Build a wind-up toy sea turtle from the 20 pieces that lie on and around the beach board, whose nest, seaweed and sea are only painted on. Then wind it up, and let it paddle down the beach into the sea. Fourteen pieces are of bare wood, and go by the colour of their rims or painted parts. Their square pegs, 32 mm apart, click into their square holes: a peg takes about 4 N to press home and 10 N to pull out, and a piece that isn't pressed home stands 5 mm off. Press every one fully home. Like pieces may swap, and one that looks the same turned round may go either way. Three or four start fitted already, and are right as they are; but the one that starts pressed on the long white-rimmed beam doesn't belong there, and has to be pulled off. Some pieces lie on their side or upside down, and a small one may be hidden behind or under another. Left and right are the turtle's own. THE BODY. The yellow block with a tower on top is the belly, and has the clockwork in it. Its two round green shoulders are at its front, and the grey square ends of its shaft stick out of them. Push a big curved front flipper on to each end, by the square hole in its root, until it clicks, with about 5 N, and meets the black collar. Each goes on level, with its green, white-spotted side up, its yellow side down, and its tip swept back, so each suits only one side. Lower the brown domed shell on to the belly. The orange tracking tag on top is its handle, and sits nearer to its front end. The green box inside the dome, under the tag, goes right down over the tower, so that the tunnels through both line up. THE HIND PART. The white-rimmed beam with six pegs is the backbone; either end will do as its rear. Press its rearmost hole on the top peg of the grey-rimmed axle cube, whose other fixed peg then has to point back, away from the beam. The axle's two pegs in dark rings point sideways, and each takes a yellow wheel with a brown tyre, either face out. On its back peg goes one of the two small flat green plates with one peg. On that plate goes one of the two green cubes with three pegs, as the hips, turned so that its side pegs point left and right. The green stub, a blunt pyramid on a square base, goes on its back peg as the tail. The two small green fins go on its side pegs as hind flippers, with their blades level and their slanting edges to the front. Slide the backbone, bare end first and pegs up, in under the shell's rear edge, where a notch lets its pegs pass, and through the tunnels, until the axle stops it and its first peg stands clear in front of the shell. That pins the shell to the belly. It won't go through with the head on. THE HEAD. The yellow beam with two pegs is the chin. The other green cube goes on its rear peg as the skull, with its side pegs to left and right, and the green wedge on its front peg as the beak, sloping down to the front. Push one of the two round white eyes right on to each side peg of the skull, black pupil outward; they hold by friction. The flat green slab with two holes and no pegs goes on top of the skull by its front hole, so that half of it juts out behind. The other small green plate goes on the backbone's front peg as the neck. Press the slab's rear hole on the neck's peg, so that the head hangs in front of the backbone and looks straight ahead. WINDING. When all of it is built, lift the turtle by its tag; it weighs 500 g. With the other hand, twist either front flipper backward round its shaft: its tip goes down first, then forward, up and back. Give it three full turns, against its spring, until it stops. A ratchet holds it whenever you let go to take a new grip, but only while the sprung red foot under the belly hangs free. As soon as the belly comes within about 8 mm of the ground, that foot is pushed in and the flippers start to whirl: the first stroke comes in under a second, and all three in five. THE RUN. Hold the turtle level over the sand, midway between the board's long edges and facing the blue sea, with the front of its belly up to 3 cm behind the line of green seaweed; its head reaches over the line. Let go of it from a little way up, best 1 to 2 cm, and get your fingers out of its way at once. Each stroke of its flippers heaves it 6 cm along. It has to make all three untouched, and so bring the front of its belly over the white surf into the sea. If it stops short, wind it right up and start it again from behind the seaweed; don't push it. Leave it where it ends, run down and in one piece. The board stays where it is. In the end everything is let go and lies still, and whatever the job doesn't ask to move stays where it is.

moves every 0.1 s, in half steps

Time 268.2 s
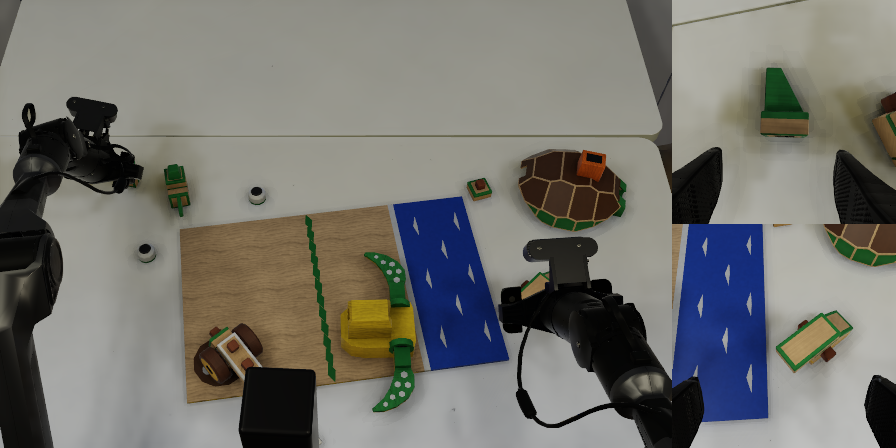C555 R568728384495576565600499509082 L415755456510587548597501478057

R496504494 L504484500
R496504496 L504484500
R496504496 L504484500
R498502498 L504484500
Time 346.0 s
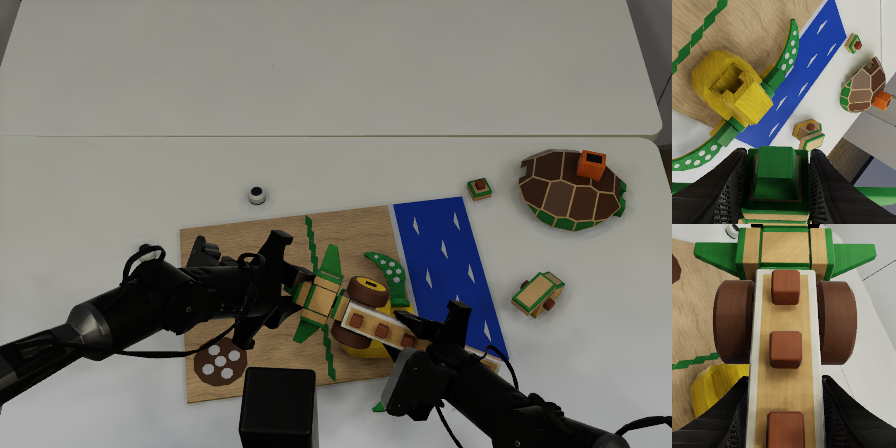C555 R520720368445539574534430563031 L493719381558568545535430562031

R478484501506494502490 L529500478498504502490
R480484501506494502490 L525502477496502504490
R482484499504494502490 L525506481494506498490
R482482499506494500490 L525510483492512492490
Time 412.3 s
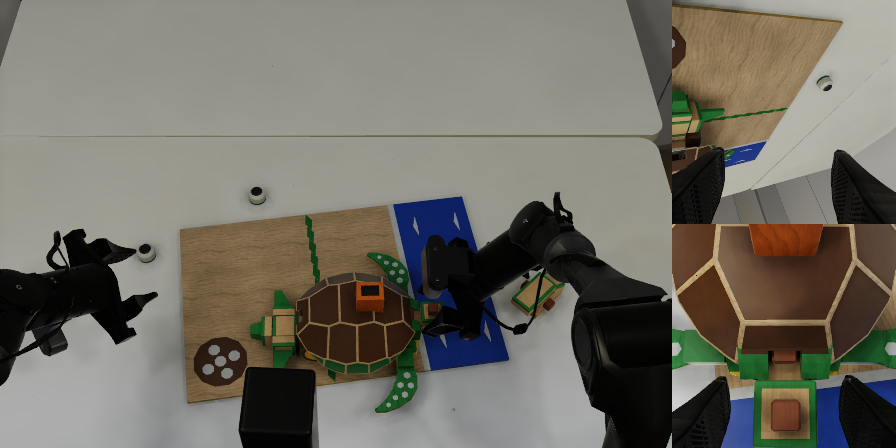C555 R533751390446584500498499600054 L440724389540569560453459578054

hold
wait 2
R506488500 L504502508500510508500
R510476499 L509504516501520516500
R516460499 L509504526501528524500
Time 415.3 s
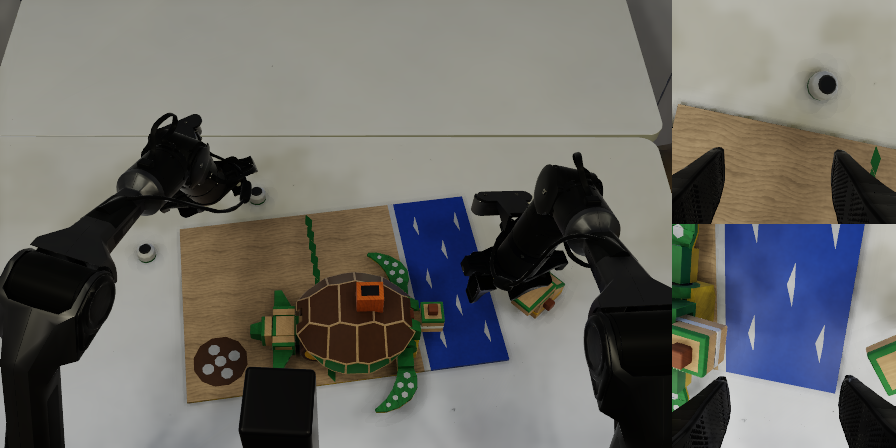C555 R555743394476597498595524518054 L460744437509590542593478529054

R530504506487548485500 L540520542512538533500
R531502508487548485500 L542520542512538533500
R531502508489548485500 L544522542514538533500
R533502508491548484500 L542524542513532525500
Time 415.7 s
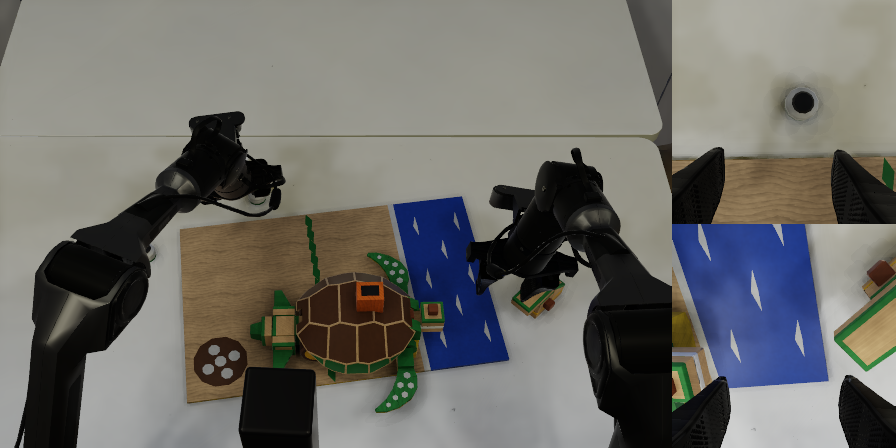C555 R559743395482598499598518491054 L467749444502589546599494508054

R532502506491548486500 L538526542513526519500
R533500508493548486500 L524520535511516511500
R533500510493548486500 L514514529508510506500
R533500512495548484500 L509502520508506502500
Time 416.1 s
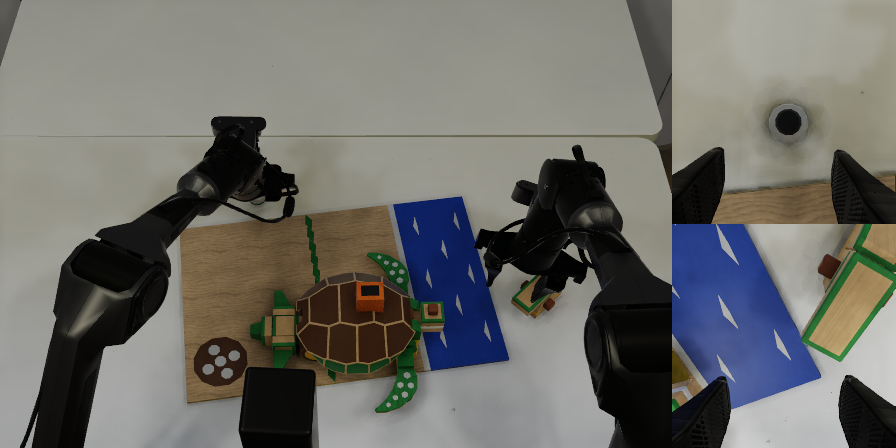C555 R563743396488599500593511464054 L469755448499588548600501500054

R533500510495548484500 L509492512506504500500
R533498510495548486500 L507488510506504498500
R533498508495548486500 L506486508506504498500
R531500510497546486500 L506488504
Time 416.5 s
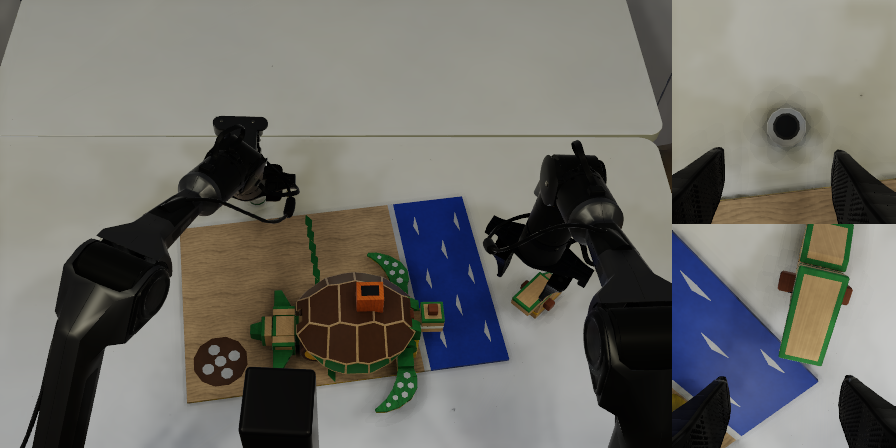C555 R567742398495600501581505441054 L470755448499587549600501499054

R529504510499542486500 L504488500504500498500
R522504507499528490500 L504488500
R516510503498516492500 L504490500
R512514499498510494500 L504488500
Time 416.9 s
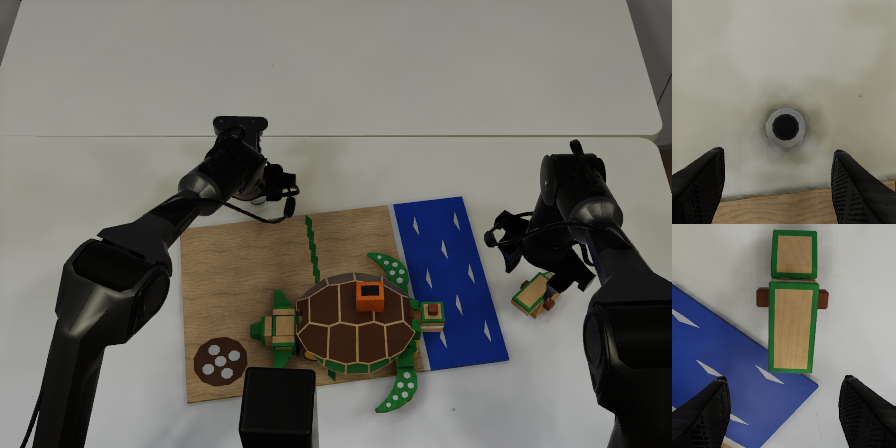C555 R569743398499600501571501429054 L470755448499587549600501500054

R512516499498508494500 L504490500
R510514497498506496500 L504488500
R508510500 L504488500
R508508502 L504490500
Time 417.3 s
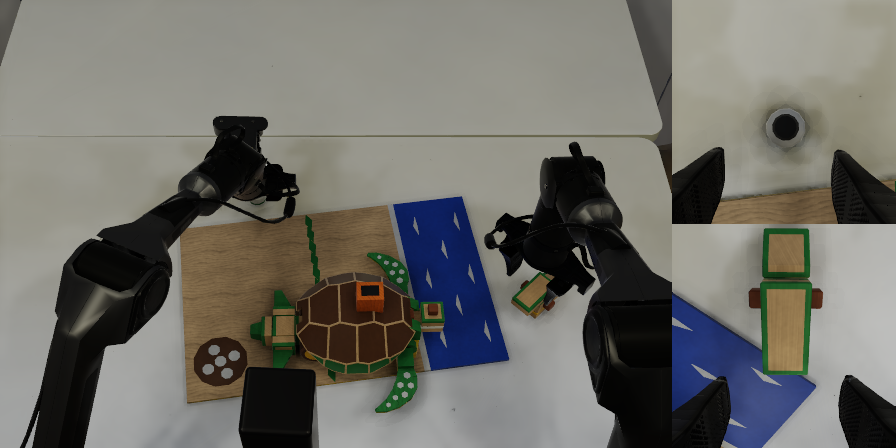C555 R570744398499600500569500428054 L470755448499587549600501500054

R508508502 L504488500
R504502502 L504488500
R502498502500500498500 L504488500
L504488500
L504488500
R502500504 L504490500
R502500504 L504488500
R502500504 L504490500
R502498504 L504490500
R502500504 L504490502
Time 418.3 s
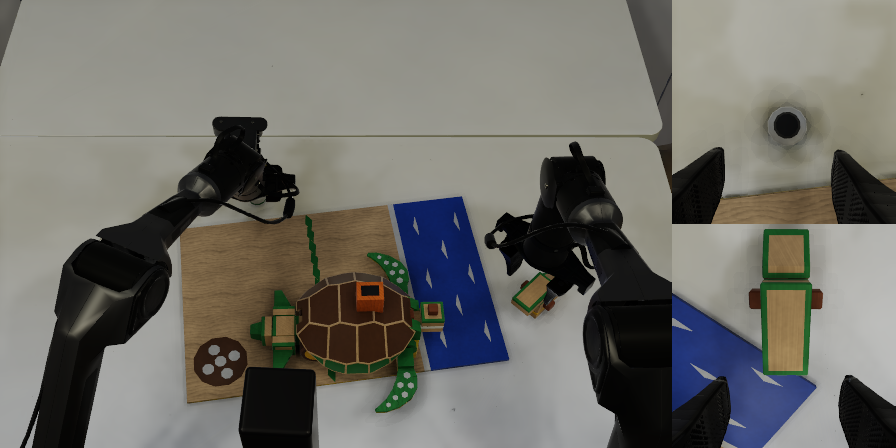C555 R570744398499600500569501428054 L469755448499587549600501500054

L506488502
L506488502
L506488502
L506488502
L506488502
L506488502
L506490502
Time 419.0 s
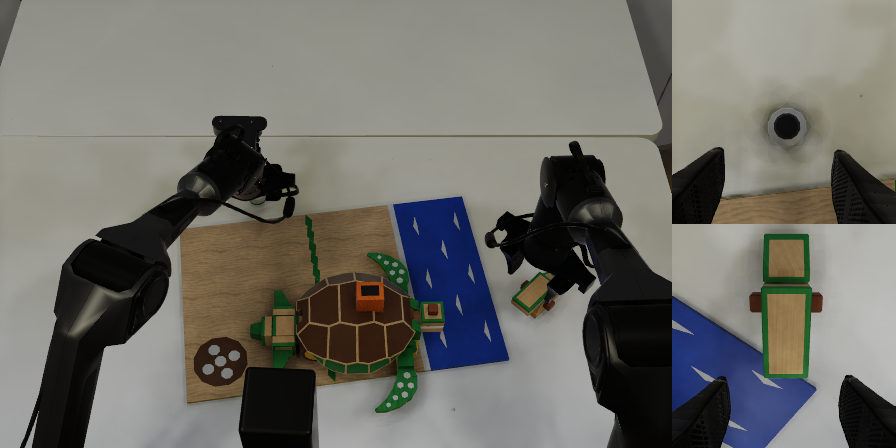C555 R570744398500600500569500428054 L469755448499587549600501500054

L506492502
L504494502
L506494502
L506494502
L504494502
L506494502
L506494502
L504494502
L504494502
L506494502
R500526498 L507512516
R498548498498500500500 L508528530504500498500
R498562496 L508538536
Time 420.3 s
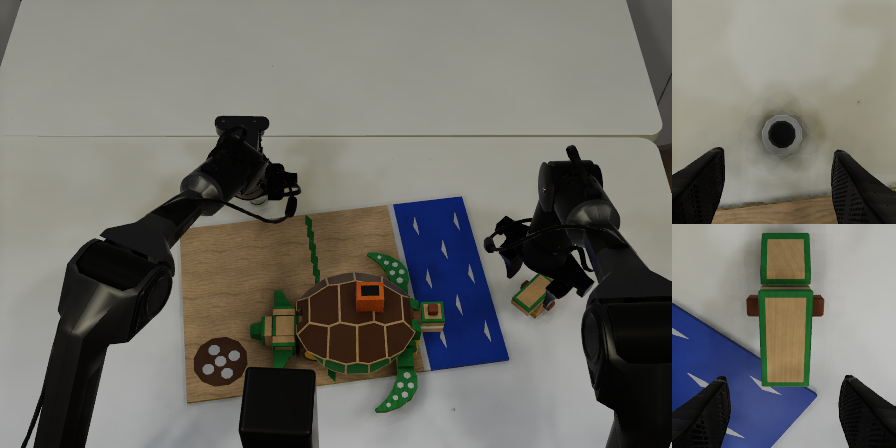C555 R570748398500600500569500427054 L471757450500587550600501499054

R498548496 L504530528
R498540496 L501526524
R498536498 L501520524
R500534496 L501520524
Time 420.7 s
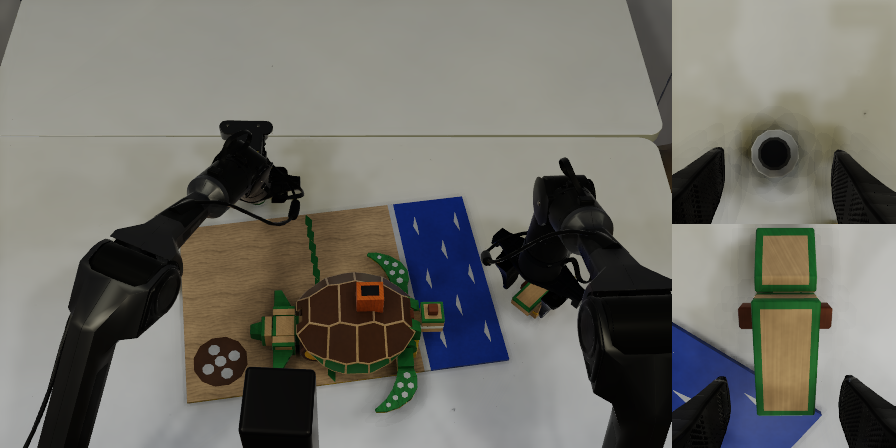C555 R570754398500600499569499427054 L471763453500587549600500500054

R500532496 L501518520
R500522496 L501512516
R500520496 L503508514
R500520496 L503508514502500496500
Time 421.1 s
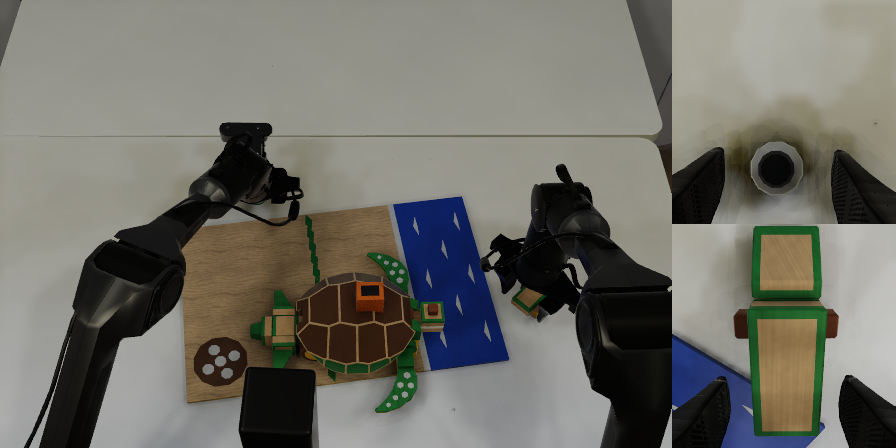C555 R570757398500600499569500427054 L471765455499587549600500500054

R500522494 L503510514
R500516494 L503506512
R500510494 L502504508
R500502496 L500498504
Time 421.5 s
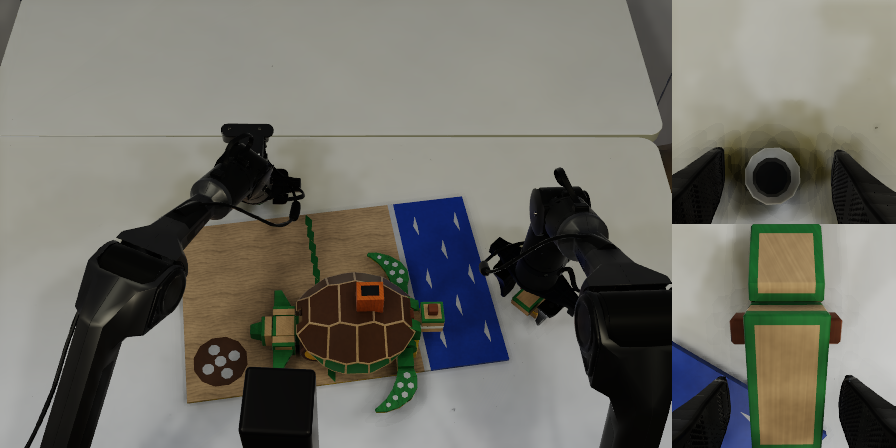C555 R570759398500600499569500427054 L471767456500587550600500500054

R500498498 L500496502502500500500
R502498496
hold
L496498502
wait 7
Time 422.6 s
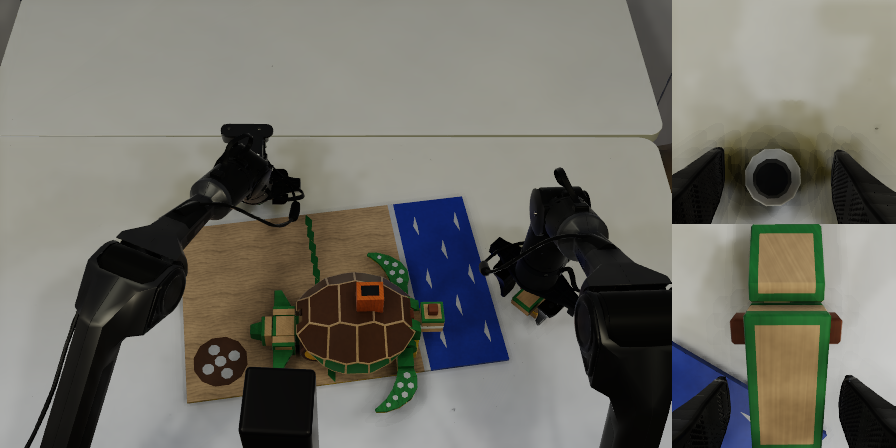C555 R570759398500600499569500427054 L471767456500587550600500500054

hold
R500498500500500500460 L500498500500500500460
R500498500500500500460 L502498500500500500460
R500498498500500500460 L500500500500500500460
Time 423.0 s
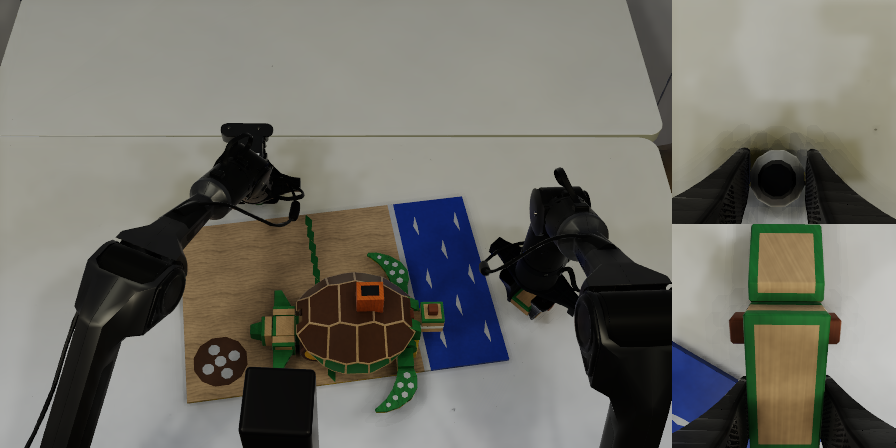C555 R570759398500600499569500427031 L471766456500587550600500500027

R498498500500500500470 L500500500500500500474
R500500500500500500470 L500500500500500500474
R500498500500500500470 L500500500500500500474
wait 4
R500486500 L500484500
R500474500 L502470500
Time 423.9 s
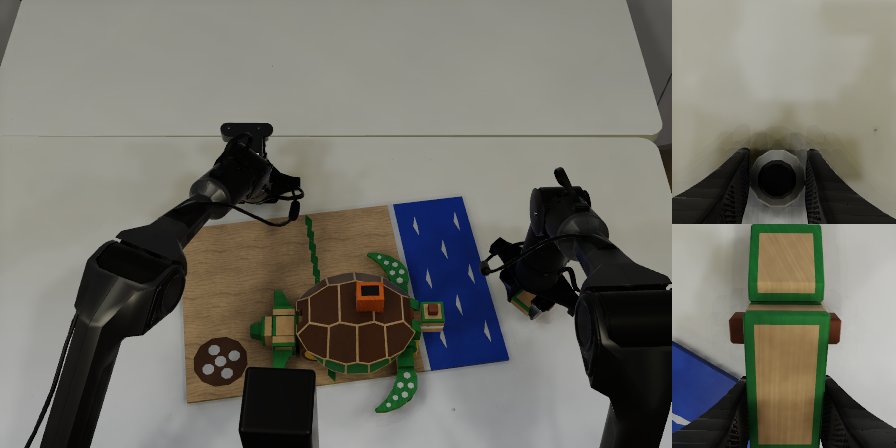C555 R570758398500600499569499427030 L471766456500586550600500500027

R494456500502498502490 L508452496500502496490
R488444501504496504490 L516438491498502494490
R478444495510490505490 L537438476497504486490
R467450488512484507490 L556446461497506478490
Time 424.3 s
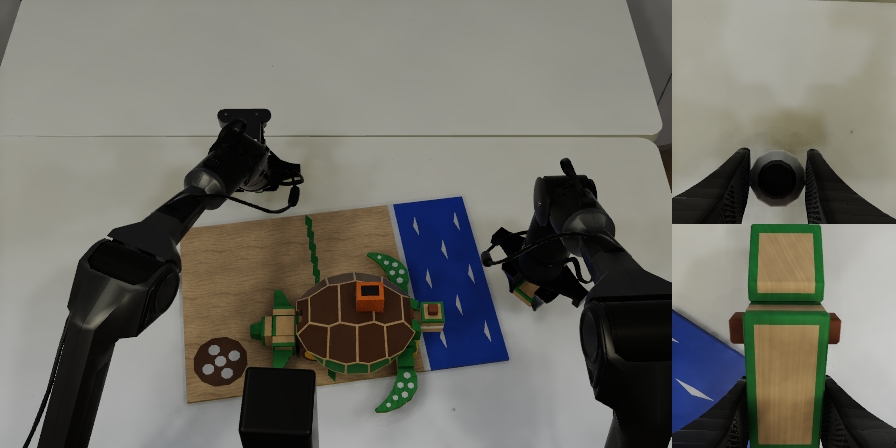C555 R569750397499600502571502430030 L473757455504586551600496500027

R465462484513484509490 L562462458495508476490
R463472478513482509490 L569470450495508474490
R461476476515480509490 L571470448494508472490
R457474478519478511490 L575466444494508470490
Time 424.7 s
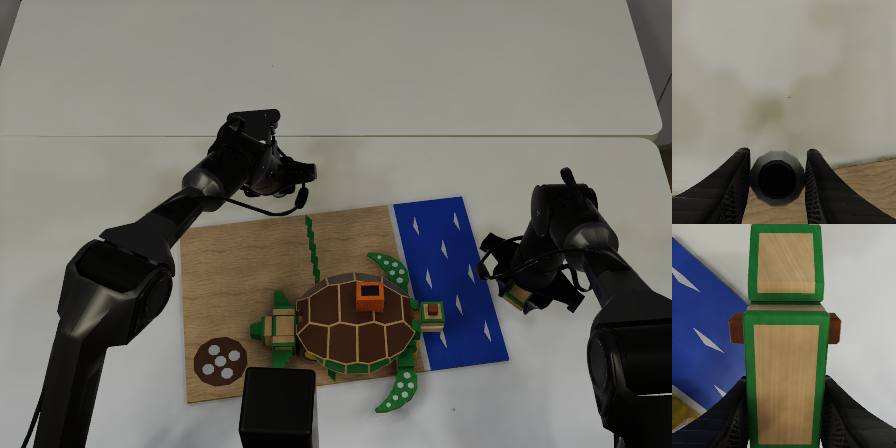C555 R563745392495600507578509438030 L482751447517586548598482498027

R467480488517482509490 L558472459497506476490
R467482486517482509490 L556470457497504476490
R465480482518482507490 L557466451497504474490
R461478476521480509490 L563460440496504470490
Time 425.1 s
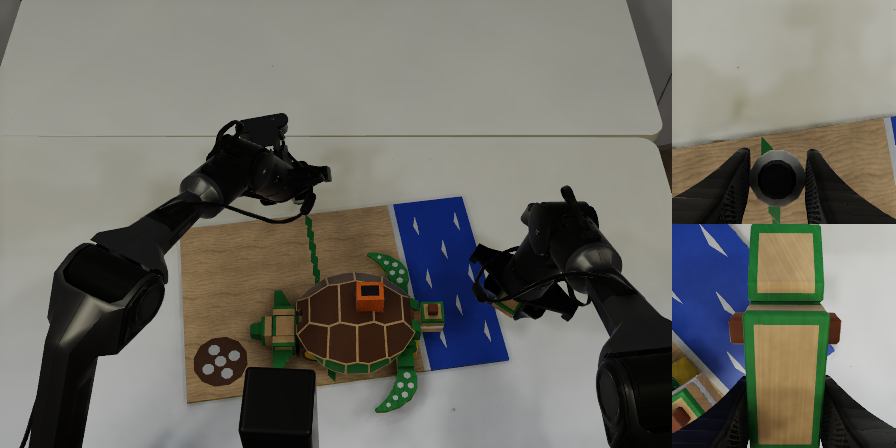C555 R559742388490598514583516447030 L490746440529584546595469497027

R469482486516484507490 L554468455497504476490
R471482484516484507490 L549466453497502476490
R469482480518482507490 L549462447496502472490
R464480472523480509490 L553456437496500468490
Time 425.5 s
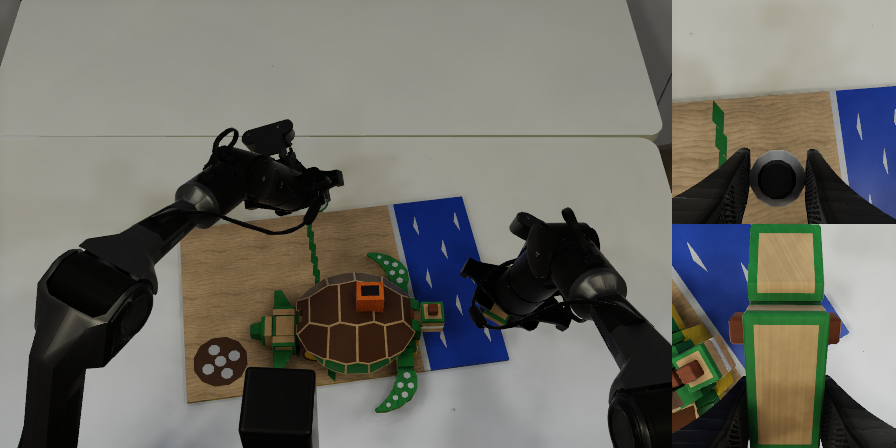C555 R554739383485597521587523457030 L497740432540580544590456498027

R471484484518484507490 L543464453499502476490
R473486485518484507490 L541462452497500476490
R471488484520482507490 L539458444494498472490
R467488480525480509490 L540452432494496468490
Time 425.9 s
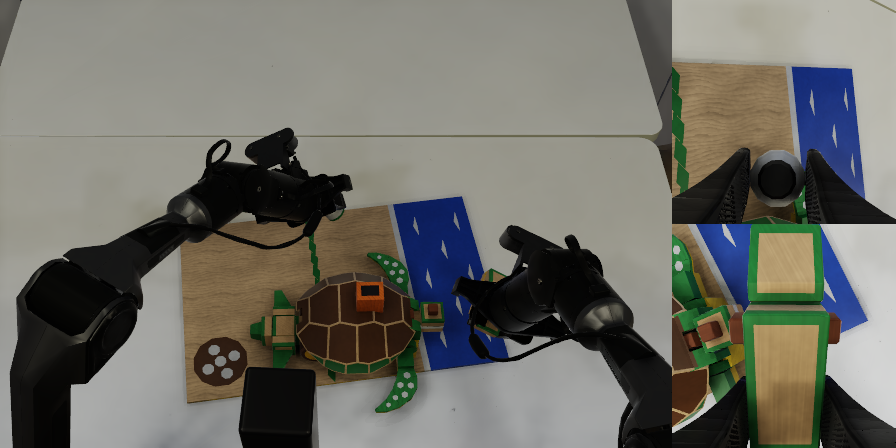C555 R550737378480594528590529469030 L502733423550575544583444501027

R463490482527478509490 L546454427494492466490
R463492484529478508490 L550458427492490464490
R467494490528480506490 L546466435490490467490
R471494490528482504490 L550476435488488469490
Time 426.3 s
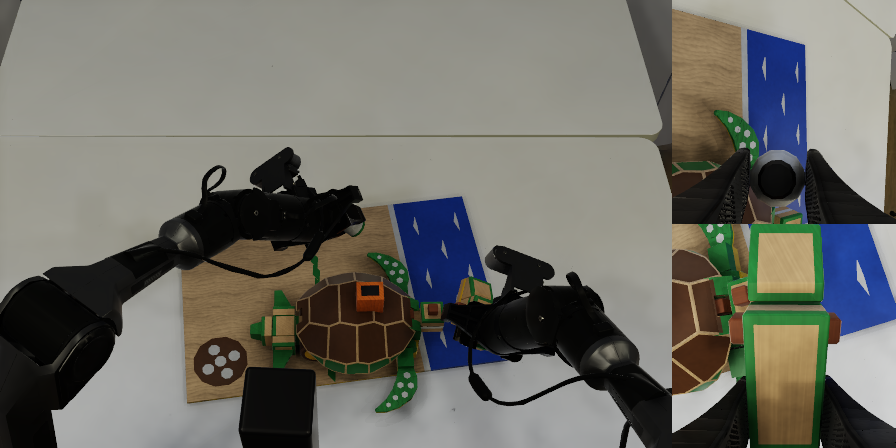C555 R545737374473589537592535484030 L509727412561566544571430508027

R473494489528482504490 L556484435488486471490
R475494489528482504490 L560488433488484471490
R479494489530482504490 L558494429484482471490
R483494487532484502490 L552496427482480471490
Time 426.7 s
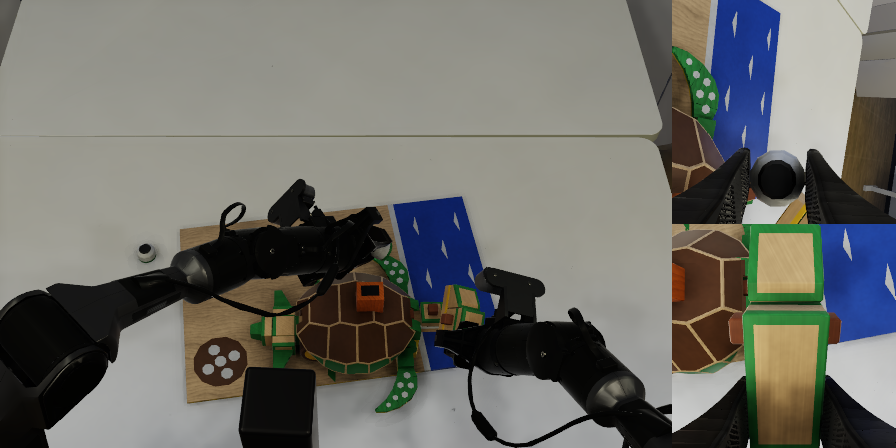C555 R542737370467583545593537500031 L518725400566559546559421518027

R485494489528486502490 L544498433484482473490
R490494495524492501490 L536502430482478473490
R494494500520494501490 L530506424482476473490
R496492504516498501490 L522506435485478479490
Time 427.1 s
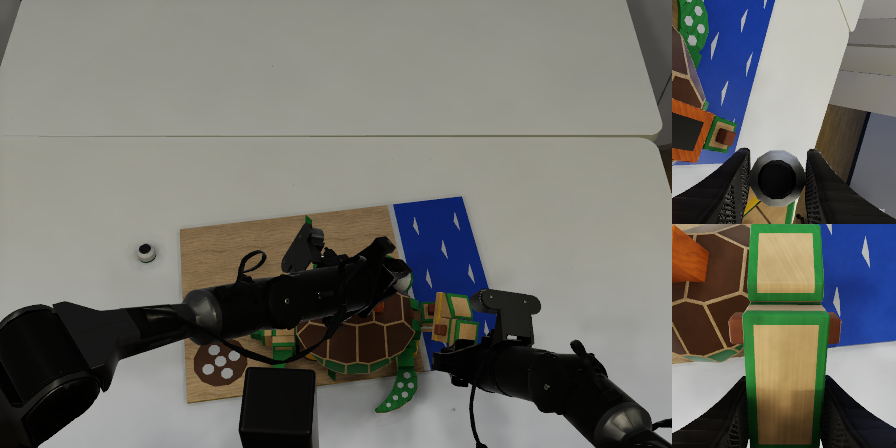C555 R540737367464578551592537509031 L523726388569554549544416532027

R498492506510498501490 L515508439485478481490
R498492508508500502490 L509510447485480485490
R499492510506500502490 L505512450487482487490
R499494510 L504510464489488491490
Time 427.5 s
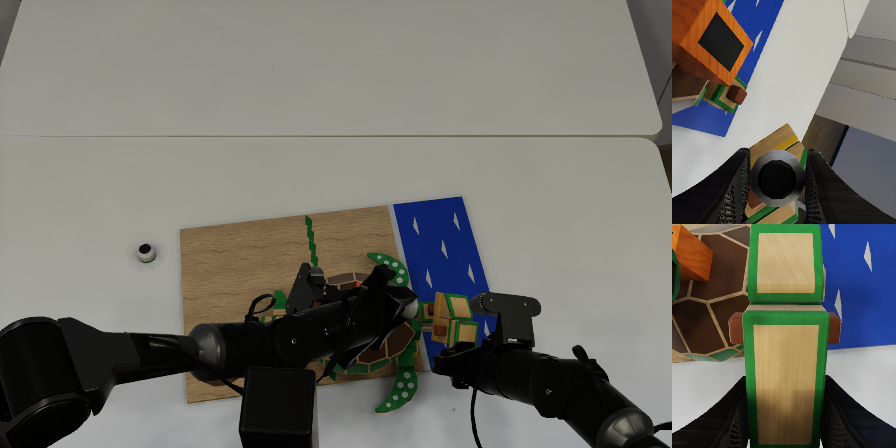C555 R540737367463577552592537511031 L525727380567552553532415542027

R499494510 L513512477494490492490
R499494510 L519512485496494496490
R499494510 L523514489496494498490
R499494510 L524518491
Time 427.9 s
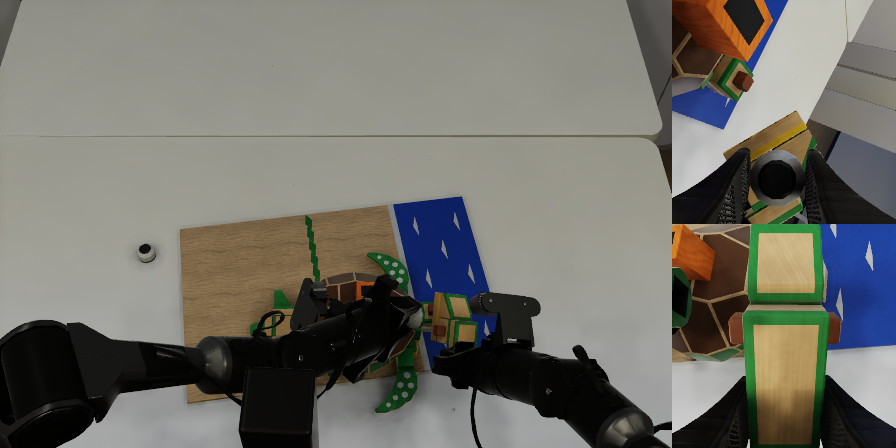C555 R540737367463577552592537512031 L526728377566551554528415545027

R501494510 L524514493498498498490
R501494510 L524510495
R499496510502502500490 L526508497
R501496510 L522506497
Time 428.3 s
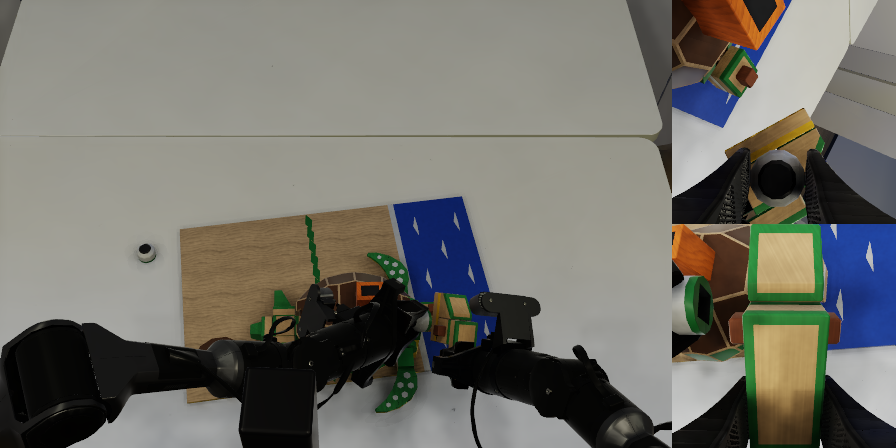C555 R540737367463577552592537511031 L528730377566551555526416547027

R501496510 L516504497
R499494510 L512504497
R499494510 L512502497
R499494510 L512502497
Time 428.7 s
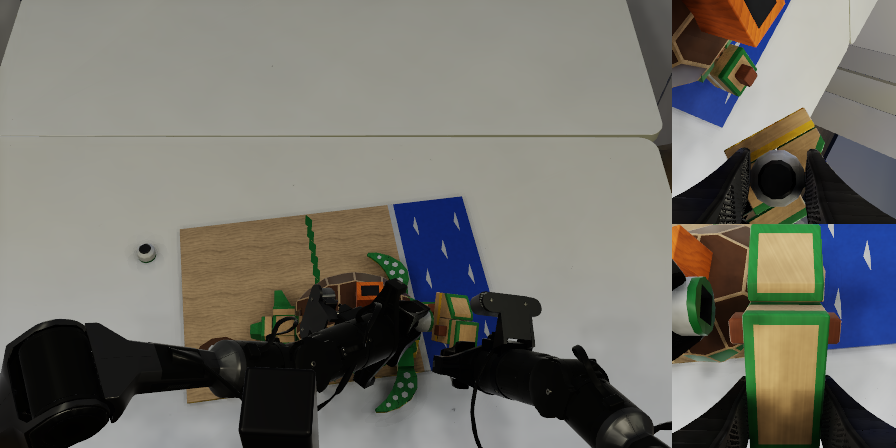C555 R540737367463577552592537511031 L529730377566551555526416547027

R499494510 L510504495
R499494510 L508504494500504504490
R497494510 L508504494
R497494510 L508504494
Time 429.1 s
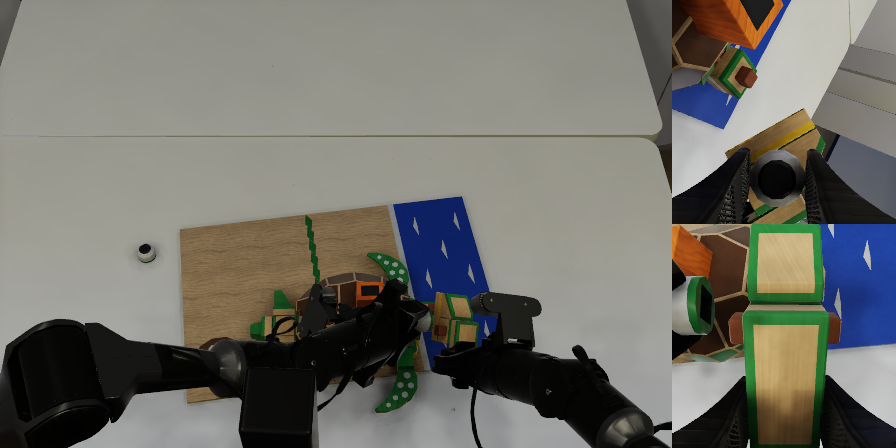C555 R540737367463577552592537511031 L529730377566551555527416546027

R499494510 L510502493
R499494510 L512502493
R499494510 L512502493
R497494510 L512502493
R497494510 L512502491
R497494510 L512502491
R499494510 L510502493
R499494510 L510502493
R499494510 L510502493
R497494510 L512502493
R497494510 L512502493
R499494510 L508502494
R499494510 L504500498
R499494510 L502500498
R497494510 L502502498
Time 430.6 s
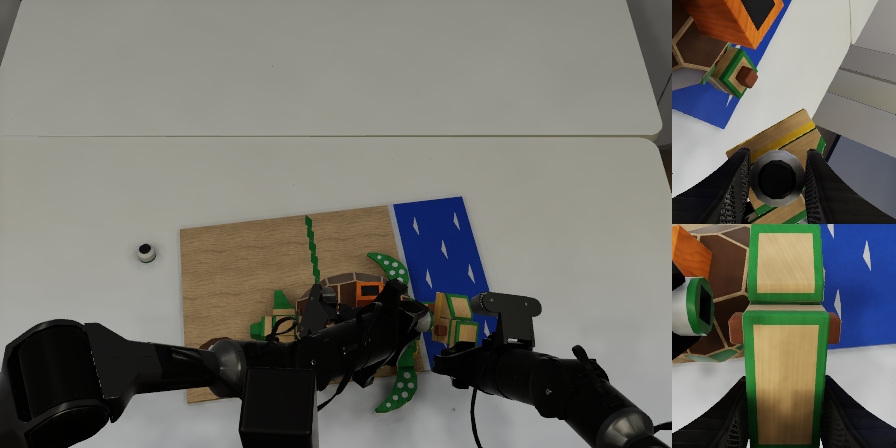C555 R540737367463577552592537511031 L529730377566551555527416546027

R499494510 L504502496
R499494510 L504504496
R499494510 L504504494
R497494510 L504504494
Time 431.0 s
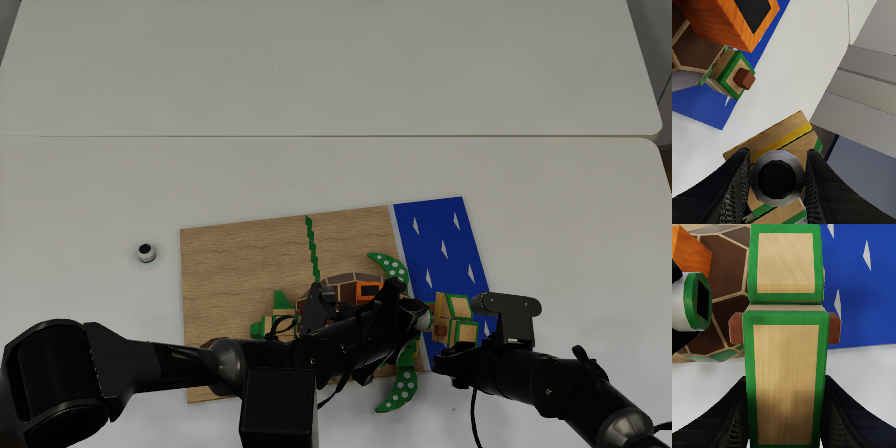C555 R540737367463577552592537511031 L528730378566551555527415546027

R497494510 L504504494
R497494510 L504504494
R499494510 L504504494
R499494510 L504504494
R499494510 L504504494
R497494510 L504506494
R499494510 L504506494
R499494510 L504504496
R499494510 L504504496
R498496508 L504506494
R498498504 L504504494
R498500502 L504504494
L504504494
R500498504 L504506494
R500496506 L504506494
R500494508 L504504494
R500494508 L504506496
R500494508 L504506496
R500494506 L504506496
R498494506 L504504494
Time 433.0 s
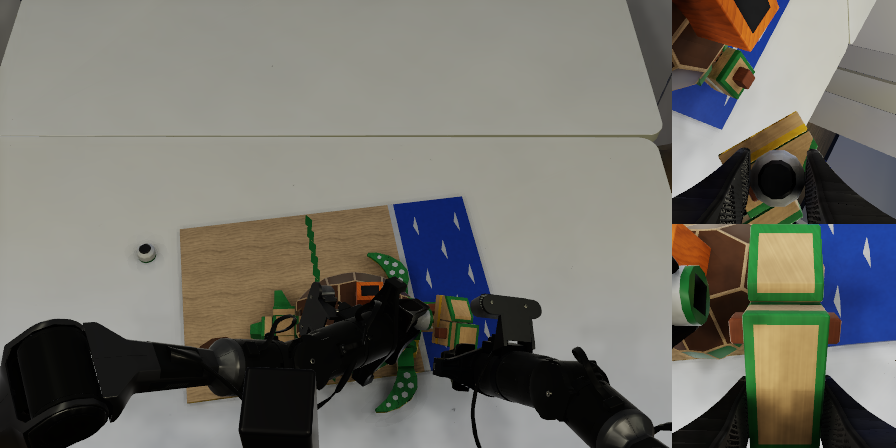C555 R540737366463577552592537511031 L528729378566551555527415546027

R498496506 L504506494
R500496508 L504506494
R500496508 L504504494
R500496508 L504506494
R500496508 L504506494
R500496508 L504506496
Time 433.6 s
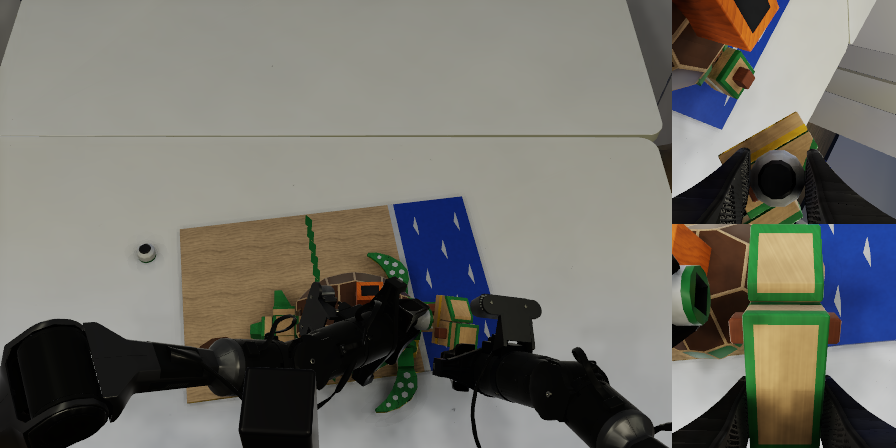C555 R540737366463577552592537511031 L528729378566551555527415546027

R498496506 L496514500508504506490
R498496506 L490522503517504509490
R498496508 L486522507527506513490
R500496508 L487518511535508514490
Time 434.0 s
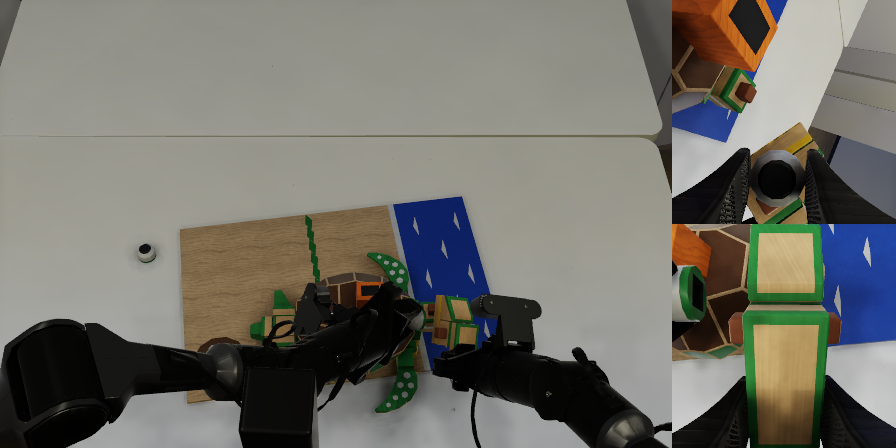C555 R540737366463577552592537511031 L526731379565548559531412537027

R500496508 L494512502541512514490
R500496508 L500510496543516510490
R500496508 L509504483540520506490
R500496508 L513502475540522504490
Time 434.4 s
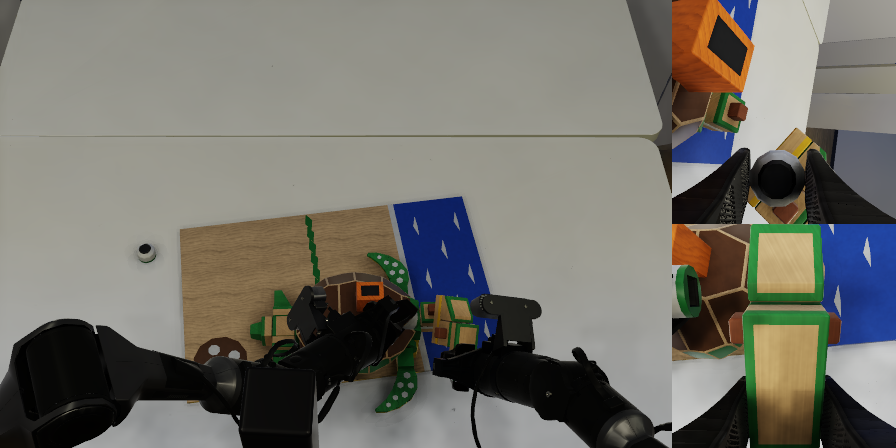C555 R540737366463577552592537511031 L525731379568537563537408513027

R498496508 L520500469534524502490
R498496506 L520502471528520500490
R498496506 L519504477518516501490
R500496508 L519504485510510501490
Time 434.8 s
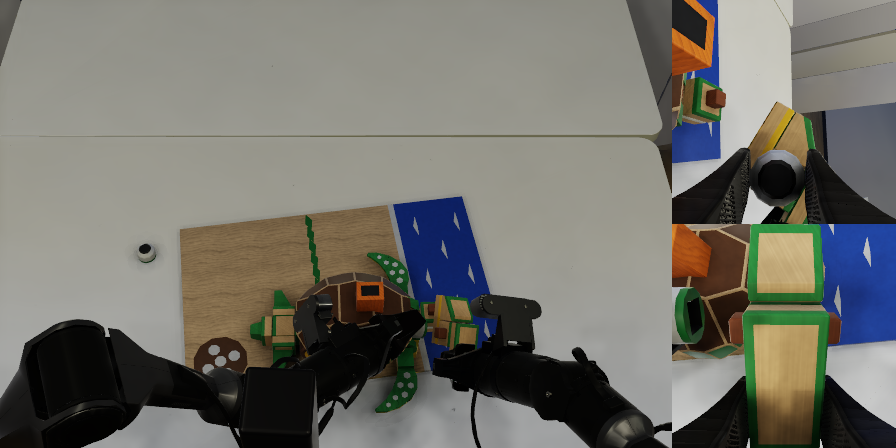C555 R540737366463577552592537511031 L527730375575527561537407496027

R500496508 L520504491506506500490
R500496508 L522504493
R500496508 L522502495
R500496508 L520500497
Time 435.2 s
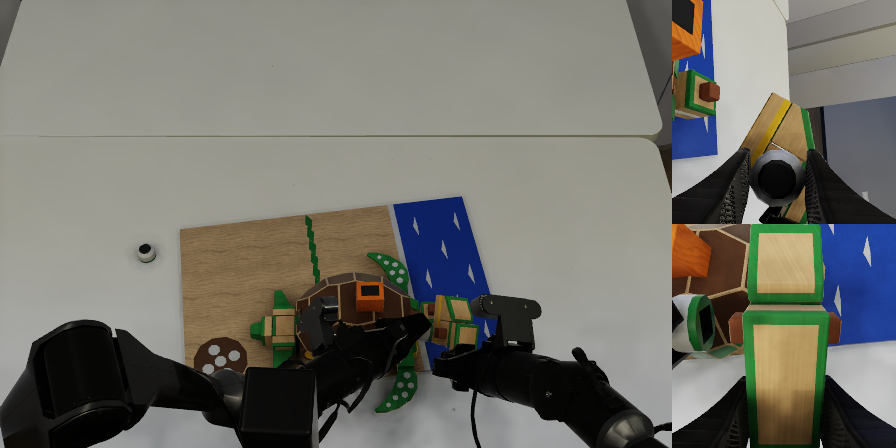C555 R540737366463577552592537511031 L529730375576526560537407494027

R498496506 L516502501
R498496506 L512504499
R500496508 L510504499
R500496508 L510504499
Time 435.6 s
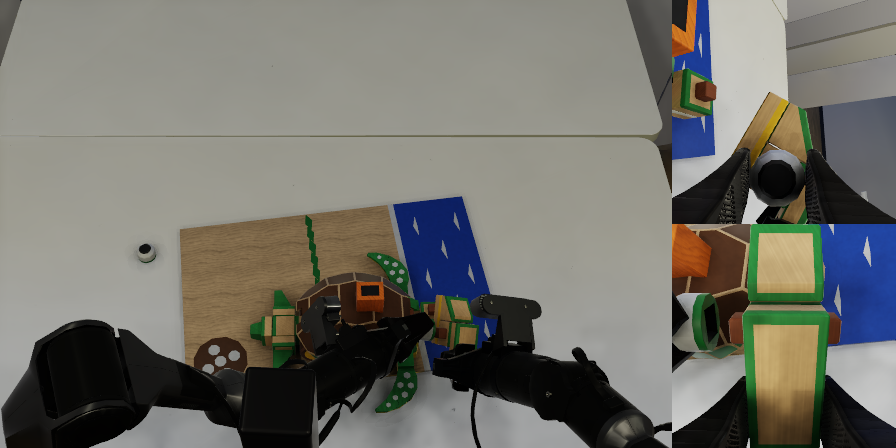C555 R540737366463577552592537511031 L530730375576526560537407494027

R500496508 L508504500
R500496508 L506506498
R500496508 L504506498
R498496506 L504506498
R500496506 L504506498
R500496508 L504508498
R500496508 L504508498
R498496508 L504508498
R498496508 L504508498
R498496506 L504508498
